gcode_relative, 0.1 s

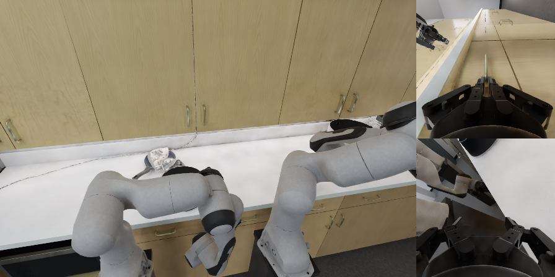R 222 -460 102, -17 73 -67, 74 -35 -58, 85. L 248 -215 -116, 48 -88 1, 3 1 -100, 8. Camera -451 86 889, 83 -16 -53, -19 -98 0

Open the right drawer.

T1 G91 G1 X-0.1 Y-0.3 Z0.0 A0.0 B0.0 C0.0 S84.7
T2 G91 G1 X-5.7 Y0.7 Z-0.5 A0.1 B0.1 C-0.1 S35.2
